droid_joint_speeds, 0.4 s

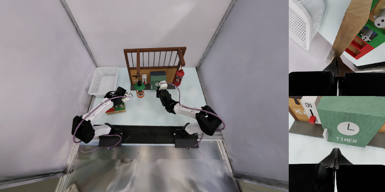R joints 44 79 35 30 29 7, 343 -87 177, 95 23 -21, 23 -97 -1, 0. L joints -27 69 50 -52 -30 41, 241 303 147, 47 32 -83, -74 -37 -56, 0. Camera -180 7 961, 50 2 -86, 1 -100 -2

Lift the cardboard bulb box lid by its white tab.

[0.00, 0.00, 0.00, 0.00, 0.00, 0.00, 1.00, 0.08, 0.12, 0.03, 0.12, 0.02, 0.09, 1.00]
